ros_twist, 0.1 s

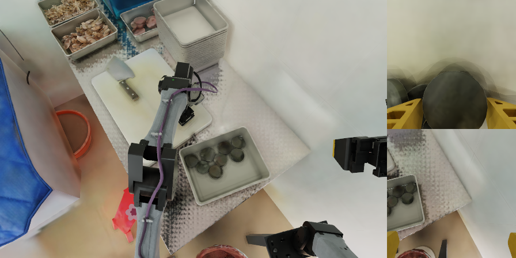R 176 -279 357, 63 -14 -76, -15 -99 5, 93. L 504 47 41, 26 2 -97, -84 -49 -23, 50. Camera 93 85 750, 43 -10 -90, -22 -97 0

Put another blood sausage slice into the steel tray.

right_twist: {linear: {x: 0.000, y: 0.000, z: 0.000}, angular: {x: 0.00, y: 0.00, z: 0.00}}
right_gripper: {position: 0.093}
left_twist: {linear: {x: 0.017, y: -0.007, z: 0.186}, angular: {x: -0.16, y: -0.34, z: 0.00}}
left_gripper: {position: 0.046}
